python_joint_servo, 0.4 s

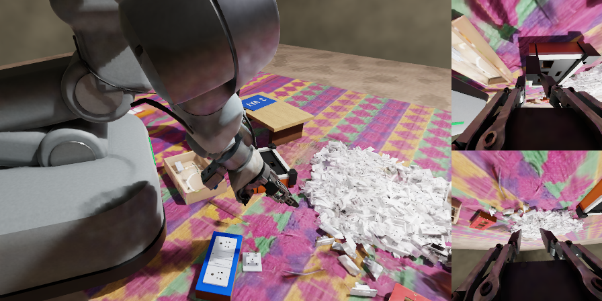R joints -36 21 -64 116 -103 -19 -51, 343 -295 171, 70 -5 -71, 7 100 0, 40. L joints 56 -59 -11 -83 -155 -1 -77, 367 147 113, -4 -54 -84, 100 -8 0, 28. Camera -5 -793 663, 28 81 -51, 95 -32 0
right.servo_j([-0.634, 0.365, -1.121, 2.018, -1.804, -0.334, -0.895])
right.gripper.move(0.040)
left.servo_j([0.973, -1.036, -0.200, -1.441, -2.700, -0.019, -1.340])
left.gripper.move(0.028)

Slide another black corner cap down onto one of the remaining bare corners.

left.servo_j([0.956, -1.057, -0.193, -1.385, -2.701, 0.013, -1.321])
left.gripper.move(0.000)
